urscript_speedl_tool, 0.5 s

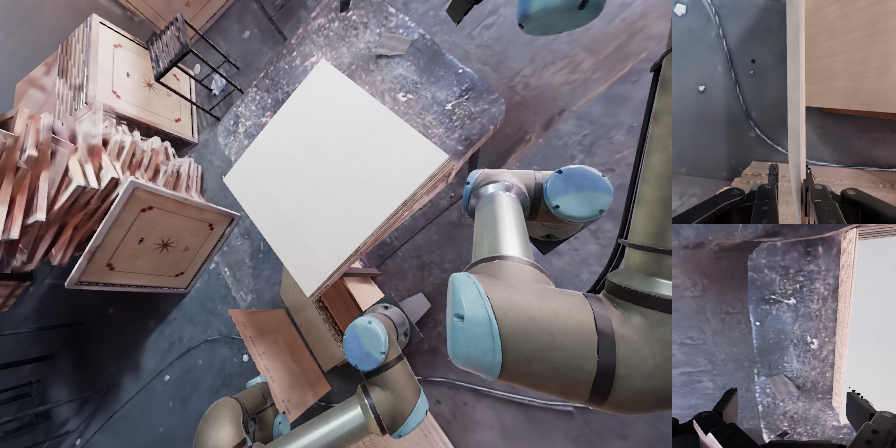R 62 508 499, -27 89 37, -82 -2 -57, 88. L -773 1170 -623, -14 98 -11, 78 18 59, 19. Camera 909, -39 90 18, 92 40 0

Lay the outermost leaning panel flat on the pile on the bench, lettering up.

speedl(in_tool([0.000, 0.000, 0.000, 0.00, 0.00, 0.00]), a=5) # right
rq_move(0) # right
speedl(in_tool([0.211, 0.000, 0.036, 0.00, 0.00, 0.00]), a=5) # left
rq_move(200) # left
